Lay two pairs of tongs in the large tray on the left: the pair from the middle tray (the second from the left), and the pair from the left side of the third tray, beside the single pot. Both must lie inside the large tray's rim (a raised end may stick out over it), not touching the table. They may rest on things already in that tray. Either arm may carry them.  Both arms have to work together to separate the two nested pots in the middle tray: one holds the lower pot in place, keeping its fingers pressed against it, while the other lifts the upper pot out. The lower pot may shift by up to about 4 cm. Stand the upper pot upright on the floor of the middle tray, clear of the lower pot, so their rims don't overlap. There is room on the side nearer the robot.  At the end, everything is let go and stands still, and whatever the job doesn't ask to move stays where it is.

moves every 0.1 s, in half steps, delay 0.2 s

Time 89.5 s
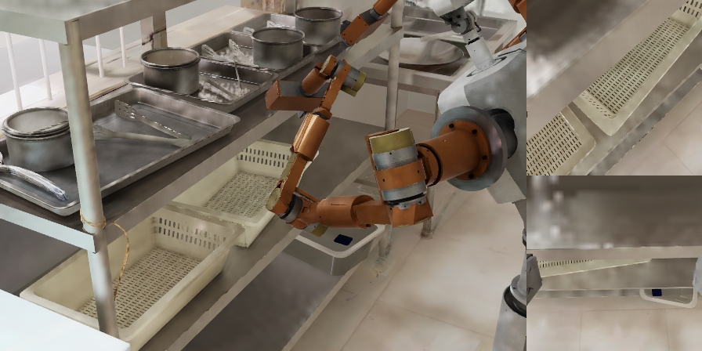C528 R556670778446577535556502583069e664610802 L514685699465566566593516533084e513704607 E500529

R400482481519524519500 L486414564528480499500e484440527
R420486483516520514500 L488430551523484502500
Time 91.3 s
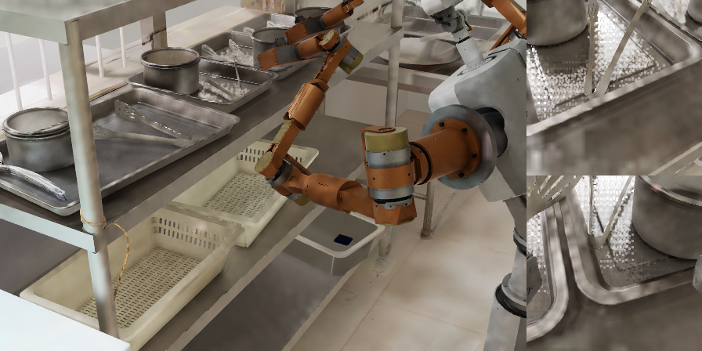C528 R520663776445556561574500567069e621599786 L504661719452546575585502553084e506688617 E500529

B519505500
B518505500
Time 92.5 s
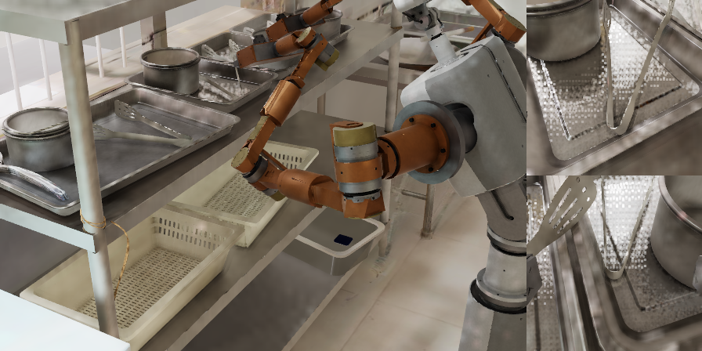C528 R507663782445556561574500567069e607599792 L491661725452546575585502553084e493688622 E500529

B514504500
B509503501
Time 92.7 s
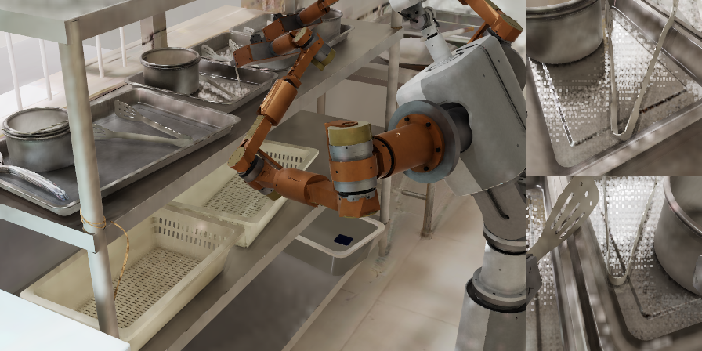C528 R505663783445556561574500567069e605599793 L489661726452546575585502553084e490688623 E500529

hold
hold
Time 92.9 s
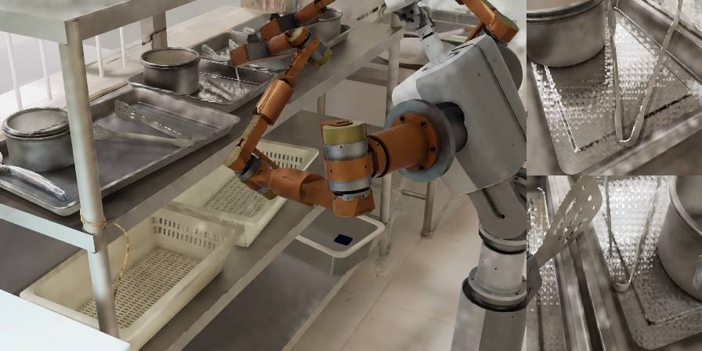C528 R503663783445556561574500567069e603599794 L487661727452546575585502553084e489688624 E500529

hold
hold
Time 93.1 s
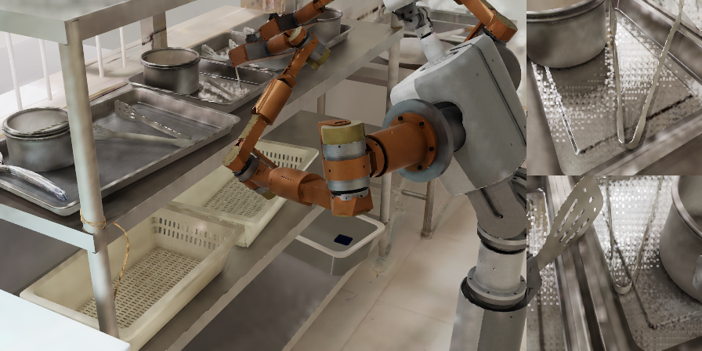C528 R502663783445556561574500567069e603599794 L486661727452546575585502553084e488688624 E500529

R499506506497504499460 L499506506500498496460
R495510510497506499460 L494514509497498492460
R492524524495514496466 L487528518494498487460e485486498
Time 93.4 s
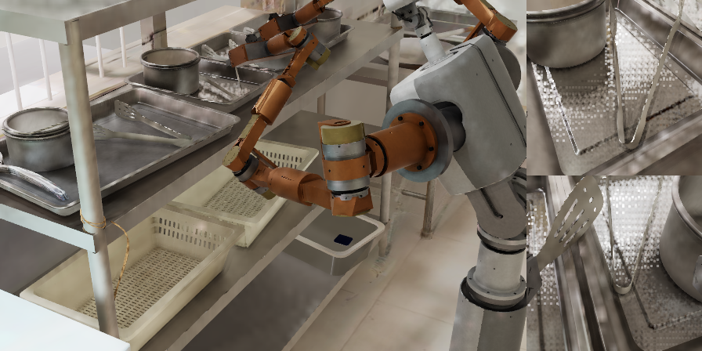C528 R502663784445556561575500567059e602599794 L486661727452546575584501554074e488688624 E500529

R490536533491520494482 L481542526492498479471e482482497
R484548541488528493493 L471554533489498471486
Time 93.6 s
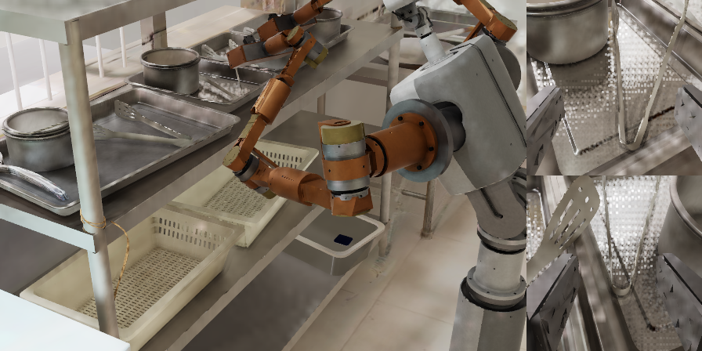C528 R501664785447557563577501564028e601600794 L485663728453549574584499554041e488688624 E500529

R482556550487532491500 L470562538488498467495
R483552544488528493500 L474558533491500470500
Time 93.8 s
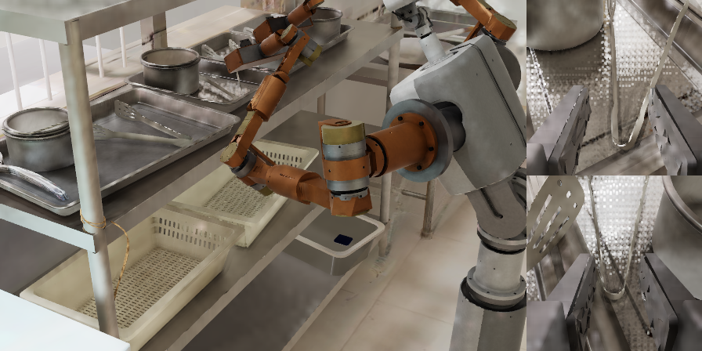C528 R500669790454561565582501557018e598602793 L483668731457555572583493555024e487686624 E500529

R485544536490524495500 L481548529493502474500e485482498
R491530523493516497500 L486532519495500482500e479480497
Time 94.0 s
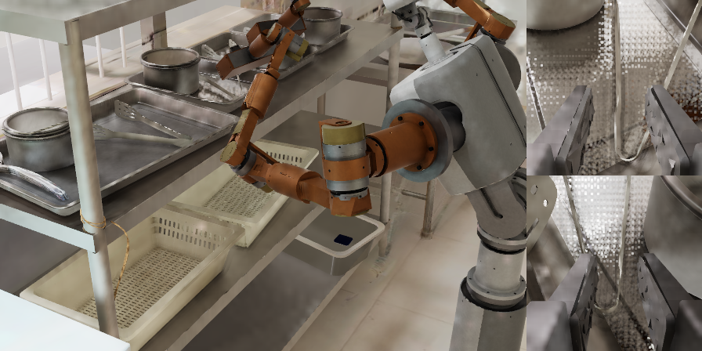C528 R498674795463565567588501547017e593605792 L479675735463563569581486556022e487685625 E500529

R495520515494510499500 L489516512496500490500
R497510507 L494508506
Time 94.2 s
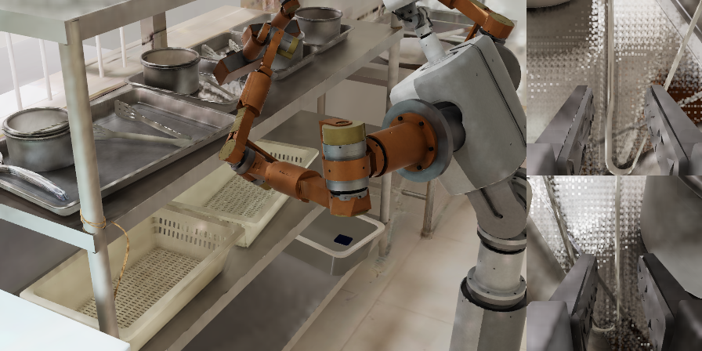C528 R497678798470568567592501540016e590608791 L478679738470567568580480556021e486684625 E500529

R498504501
hold
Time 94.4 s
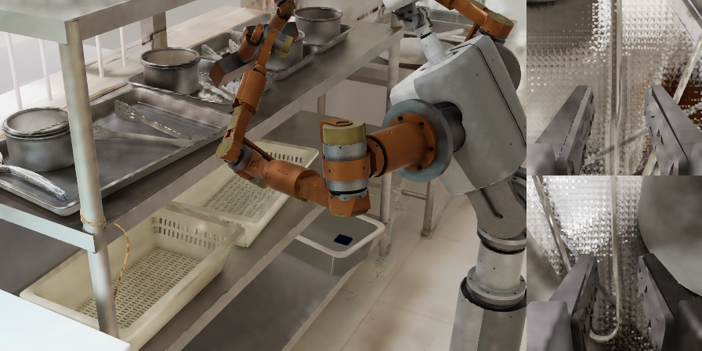C528 R496680800472569567593502537016e589609791 L476681739471569567579478557021e484683624 E500529

hold
hold
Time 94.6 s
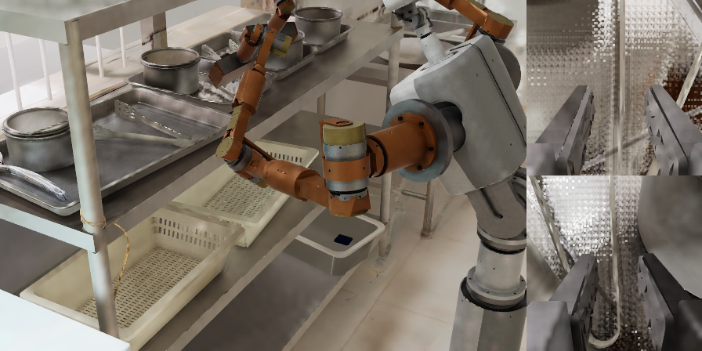C528 R496680800472569567593502537016e589610790 L476681739471569566579478557021e484682625 E500529

R498508501 L501506502
R498516504499498503500 L505510504499500503500
R495526508 L504520510
R493532507 L501530513e491500494
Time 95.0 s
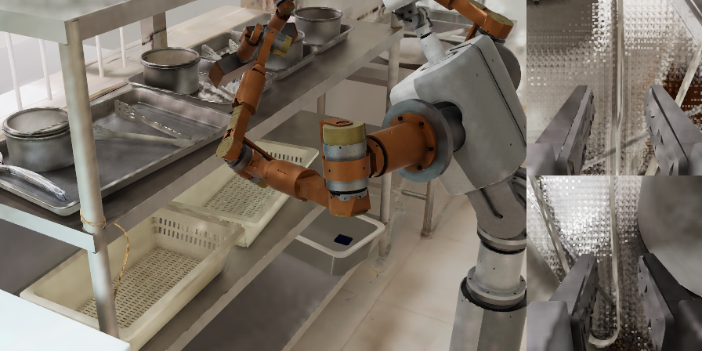C528 R496681799472569566593502537016e589610791 L476681739471569567580478557021e485683625 E500529

R493534512 L500534514e487498491
R494534513 L497532514
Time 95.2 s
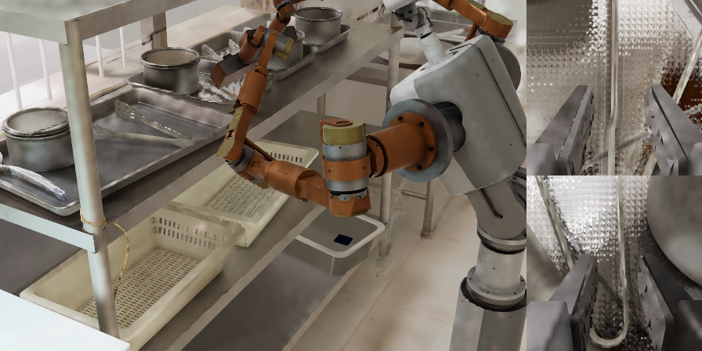C528 R495684799471569566592503538016e588611791 L478683741471569567580479556021e485683625 E500529

R495528510 L498526511
R497522507 L498522508
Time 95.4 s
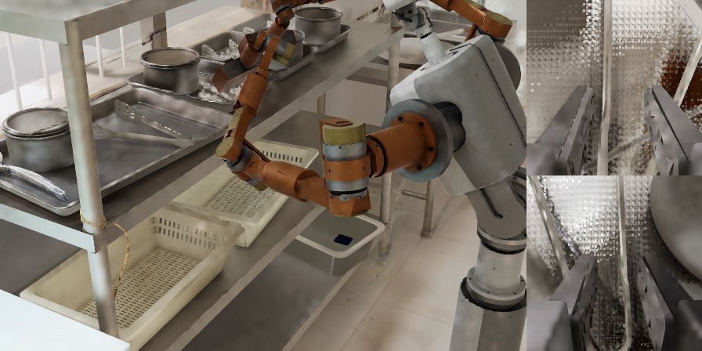C528 R494687801471569566592503538016e588613791 L478686742471569567580479556021e484683624 E500529

R498510504 L499510506
Le492492498
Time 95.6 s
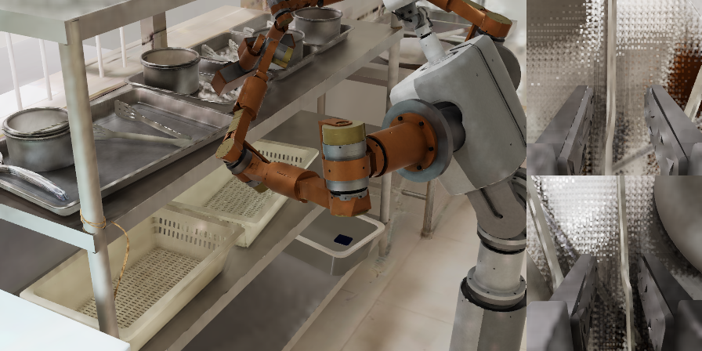C528 R494690802471569566592503538016e587615792 L477689743471569567580479556021e484684624 E500529

Le491492496
hold
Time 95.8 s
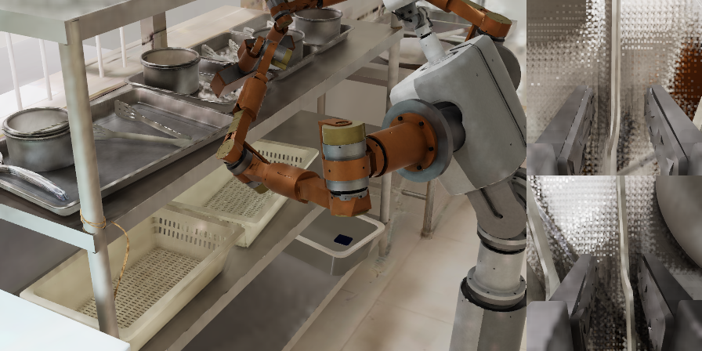C528 R494691802471569566592503538016e587615792 L477690744471569566580479556021e484684624 E500529

hold
hold
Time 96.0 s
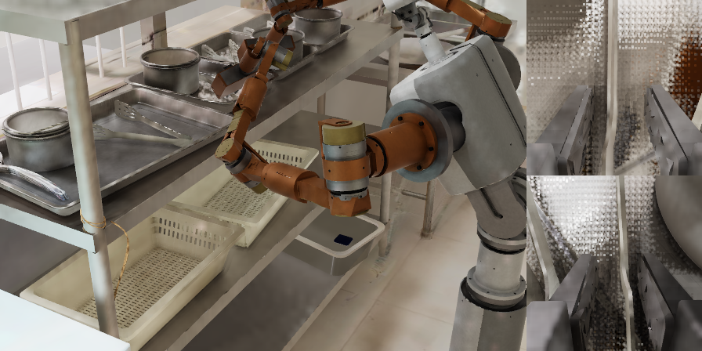C528 R494691802471569566592503538016e587615792 L477691744471569566580479556021e484683624 E500529

hold
R500500500500498500484 L500500500500502500479
R501502502500498500484 L500500500500502500479
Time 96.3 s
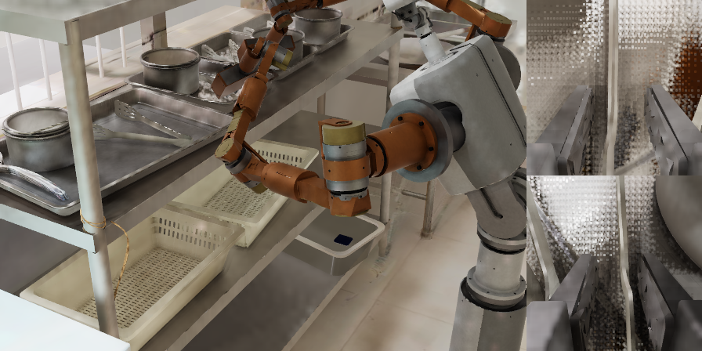C528 R494691802471569566592503538016e587615792 L477691744471569566580479556021e484683624 E500529

hold
hold
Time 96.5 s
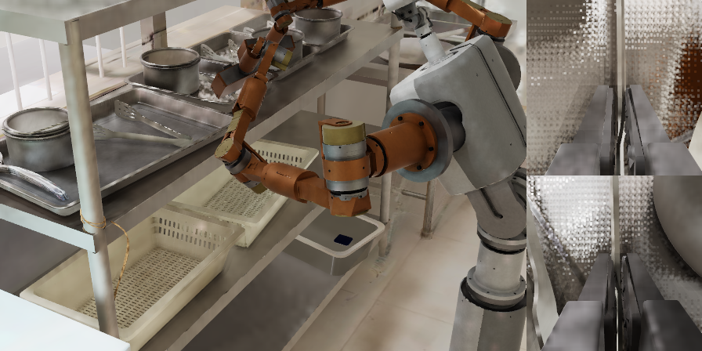C528 R494691803471569566592502538002e587615792 L477690744471569567580479556003e484683623 E500529

hold
hold
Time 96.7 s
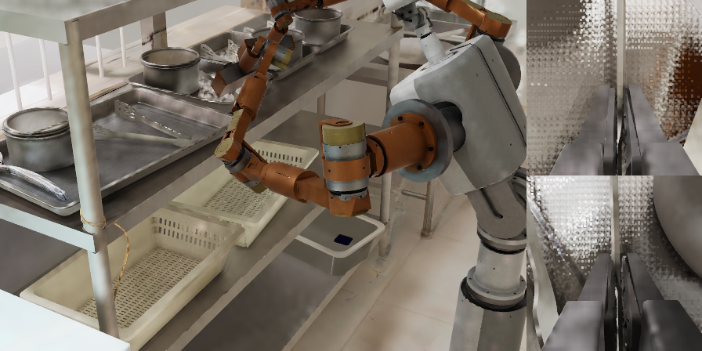C528 R494691803470569566592503538002e587615792 L477689744472568567580479556002e483683623 E500529

R501492497 L500490500
R501486494503500501499 L500480500501502502499
R501466487509500504499 L502454499508502509499
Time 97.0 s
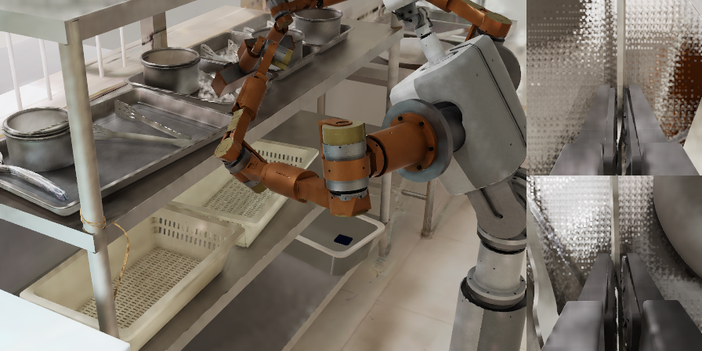C528 R494691803470569566592503539002e587615792 L477689744472568567580479555002e483683624 E500529

R500442481513498506499 L503432498514500515499
R499432472516492506499 L504432491516496521499e481482493
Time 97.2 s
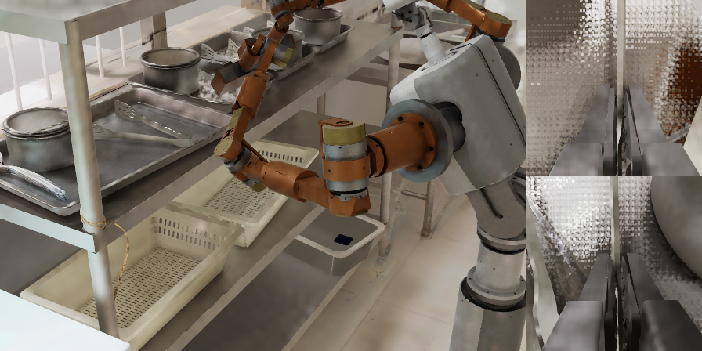C528 R495689802470568567592502538002e587614792 L478688744471568568581480555002e483682624 E500529

R498430468520490509499 L501440483516492525499e480486491
R495444437515476509499 L487454449506482525499
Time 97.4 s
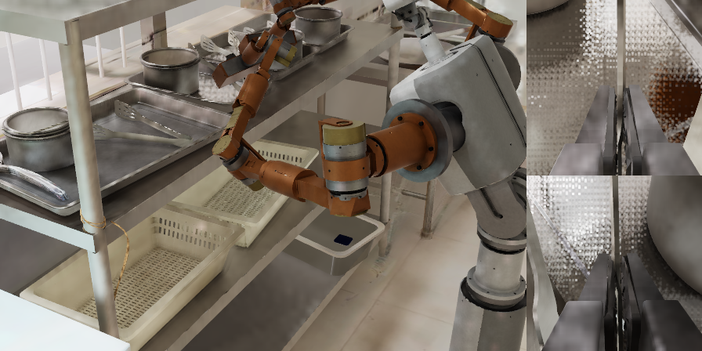C528 R494683800468564570592503540002e587611790 L478680743467562571582482554002e482681623 E500529

R492458410507462507499 L476468418499472520499
R493470388499450506499 L467480393492462517499
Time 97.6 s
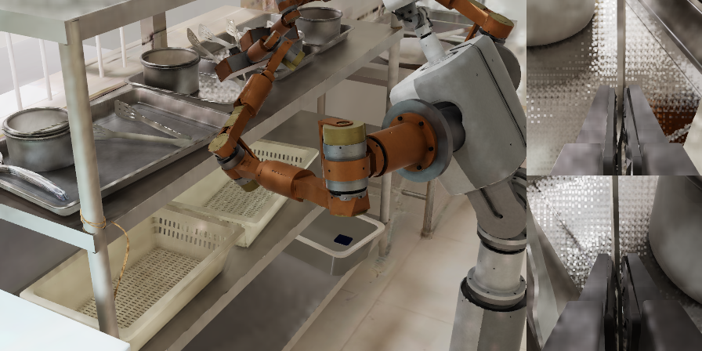C528 R494676795462558572589503545002e588607788 L478675740458556572581488557002e480680622 E500529

R492476377495442503499 L464488376487456513499
R492480372491442501499 L461492368485454510499
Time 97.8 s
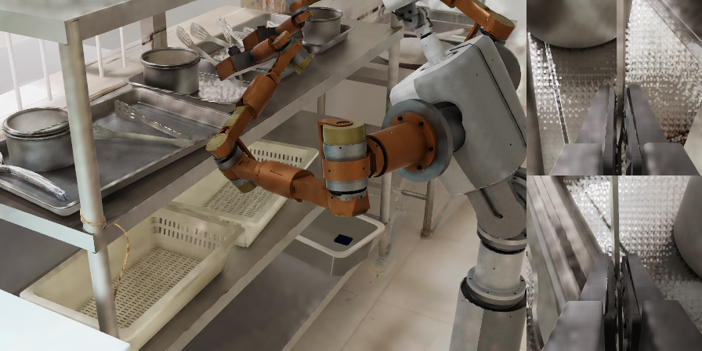C528 R493673784450556566581504559002e590604788 L474672730446554565575495566002e478680621 E500529

R495482373491442501499 L459492369484454508499
R495482377491444501499 L459494372484454505499
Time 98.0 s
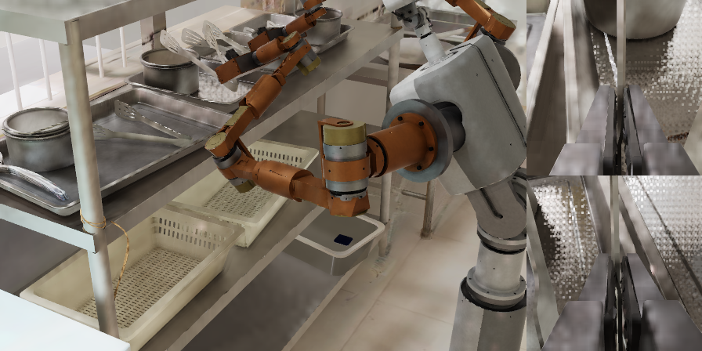C528 R492671770436557552566505575002e594602790 L471670717434553553563501577002e478679621 E500529

R495484385491448501499 L460496374486454504499
R496488412493462500499 L458500394494462506500e489514486
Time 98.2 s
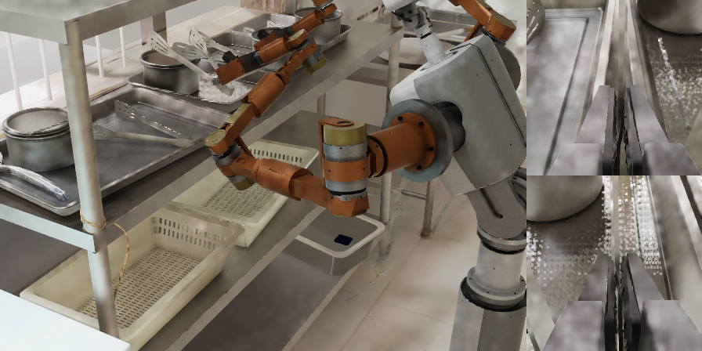C528 R491669756427559534547507588002e598601792 L468669704426554539552509585003e477677621 E500529

R498490437494472499499 L460504414502472506495e483524477
R501496468497486499499 L461520439509482506494
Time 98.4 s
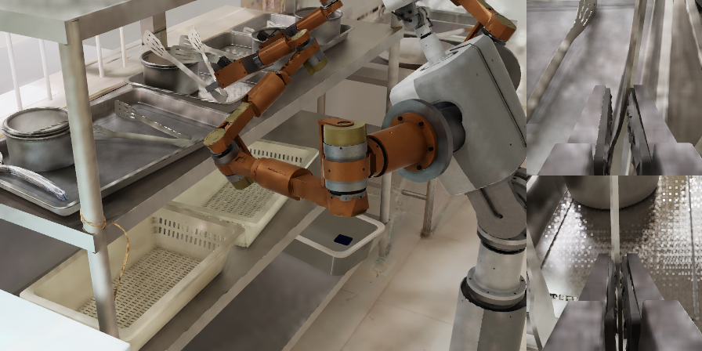C528 R490667744421559519530510595002e600602794 L464669692420554526540516590007e477677621 E500529

R500498493 L464532462507492507500
L481548481503496498500
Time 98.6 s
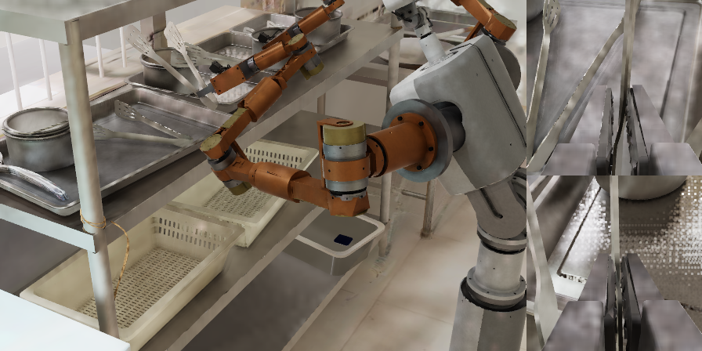C528 R491667739421560512523511597002e601602795 L458670682416552517527514595003e474680618 E500529

L490554492501498490500
L496558498499498487500
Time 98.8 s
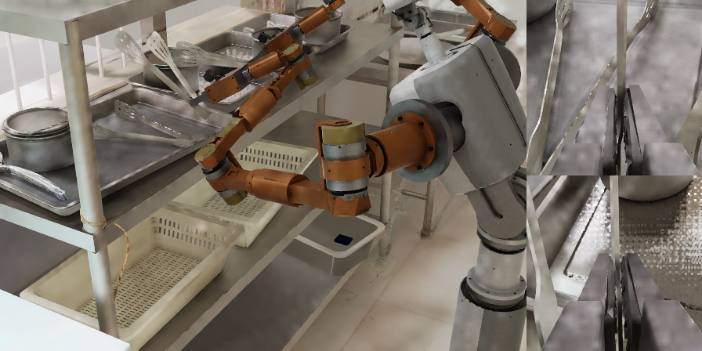C528 R491666739421560511522511597002e601602795 L455674679415550516526513596002e472684614 E500529

L499558498498498485499
L502544499498498489499
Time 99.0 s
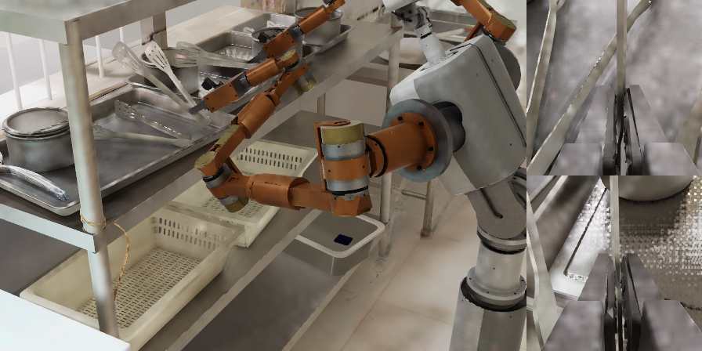C528 R491666739421560511522511597002e601602795 L455680679417554515526513596002e472688612 E500529

L500530500499498491499
L500516500
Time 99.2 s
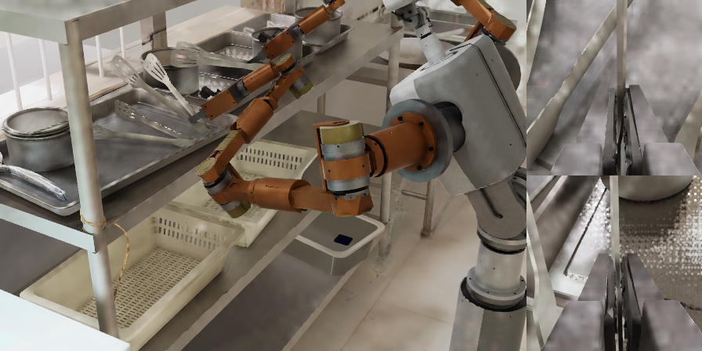C528 R491666739421560511522511597002e601602795 L454684678419557514525512596002e473690611 E500529

L500510500e507512500
L502508499
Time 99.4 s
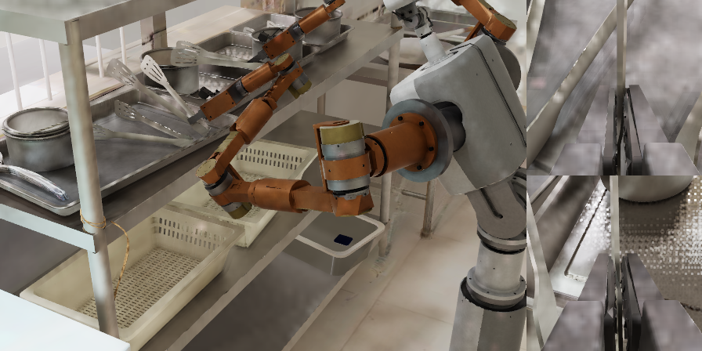C528 R491666739421560511522511597002e601602795 L453685678420558514525511596002e473691611 E500529

R500504500 L503508501
L501508502
